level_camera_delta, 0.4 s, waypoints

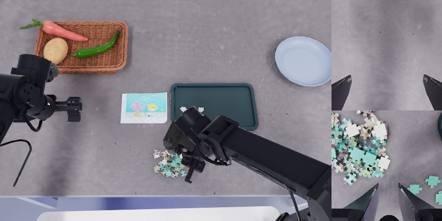R 89 815 230, -14 99 9, 41 -3 91, 23. L -275 709 308, 0 97 24, 100 0 2, 87. Camera 848, 1 91 41, 100 -1 0

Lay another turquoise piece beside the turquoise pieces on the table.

R439494445513517520501 L500500500500500500501
